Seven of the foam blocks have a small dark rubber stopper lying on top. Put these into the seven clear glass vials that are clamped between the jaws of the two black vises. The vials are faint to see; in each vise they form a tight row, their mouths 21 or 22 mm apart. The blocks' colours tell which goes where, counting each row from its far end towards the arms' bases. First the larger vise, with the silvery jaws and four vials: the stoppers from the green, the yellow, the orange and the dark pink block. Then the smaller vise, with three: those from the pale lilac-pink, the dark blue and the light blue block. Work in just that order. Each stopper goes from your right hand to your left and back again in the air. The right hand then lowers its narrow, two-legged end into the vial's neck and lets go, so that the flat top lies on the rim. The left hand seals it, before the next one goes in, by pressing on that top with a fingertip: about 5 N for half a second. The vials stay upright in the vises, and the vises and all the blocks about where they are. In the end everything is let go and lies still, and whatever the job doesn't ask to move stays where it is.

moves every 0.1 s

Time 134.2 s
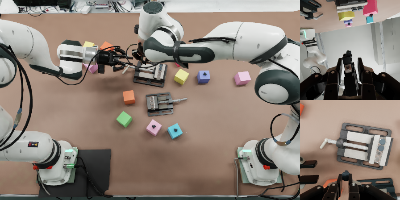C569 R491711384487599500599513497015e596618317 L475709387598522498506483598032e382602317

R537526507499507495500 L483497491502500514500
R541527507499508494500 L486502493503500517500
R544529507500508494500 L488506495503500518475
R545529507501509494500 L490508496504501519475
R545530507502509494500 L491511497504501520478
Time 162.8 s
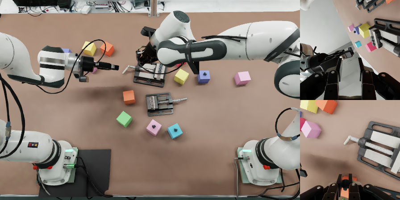C569 R486711383452588498587548512016e607612318 L458705375597524499478588543032e379595303

L518506507490496492500
L537511509494497496500
L547512509497499498500
L547513511
L533513513
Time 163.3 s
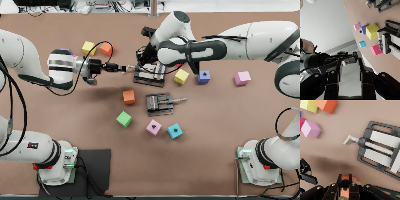C569 R486711382452588498587548512015e607612318 L469706373599516499485593534032e381597308

L526514514
L522514515
L521513514500497502500
L521513513
L519513512
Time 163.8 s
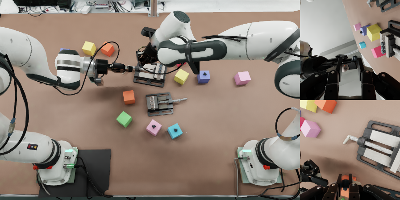C569 R486711382452588498587548512015e607612318 L476707374599516499485593533032e383598310

L517512512
L515512513
L514512513
L514512513
L513512512
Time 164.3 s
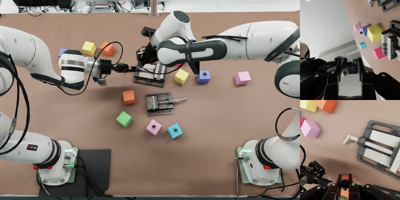C569 R486711382452588498587548512015e607612318 L480708374599516499485593533032e385599311

L510512512
L508511512
L506510512
L505510512
R499502500 L505510511
